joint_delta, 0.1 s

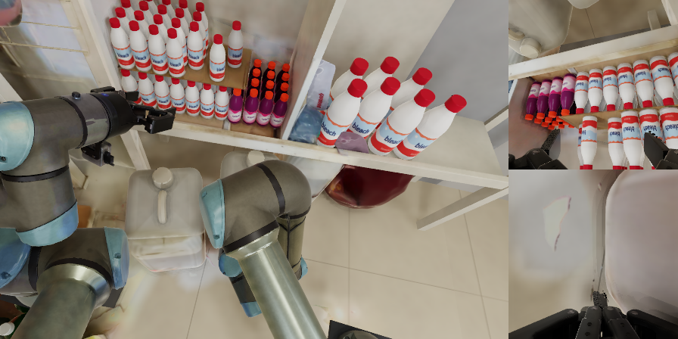R joints 134 -12 124 -209 -115 -236, 267 -90 89, 37 -22 -90, 92 20 33, 0. L joints -72 -35 -152 -32 65 17, 354 235 712, 80 -18 -57, 19 98 -3, 88. Camera -6 -8 1201, 49 0 -87, 25 -96 14

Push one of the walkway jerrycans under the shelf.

R492489487515502496501
